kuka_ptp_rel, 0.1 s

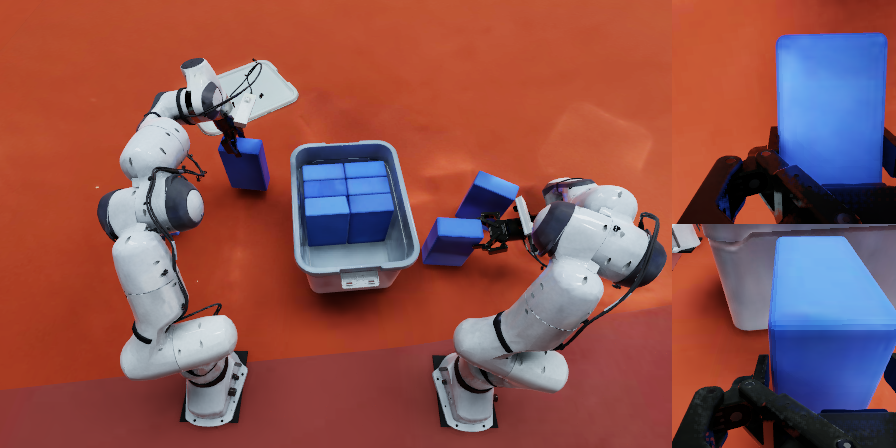R joints -22 18 -14 -128 53 88 23, 421 -429 170, 2 93 -36, 100 -2 0, 87. L joints 17 34 -19 -77 -1 109 -86, 713 374 244, -2 -21 -98, -100 9 0, 71. Camera -179 42 1210, 52 -1 -86, 2 -100 3

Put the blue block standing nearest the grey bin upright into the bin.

R: PTP_REL {A1 2.71, A2 -5.55, A3 0.47, A4 -3.11, A5 -2.74, A6 6.28, A7 4.73}
R: GRIP(87.6)
L: PTP_REL {A1 -0.35, A2 -3.60, A3 0.04, A4 -2.14, A5 -0.47, A6 -1.08, A7 -1.35}
L: GRIP(31.2)
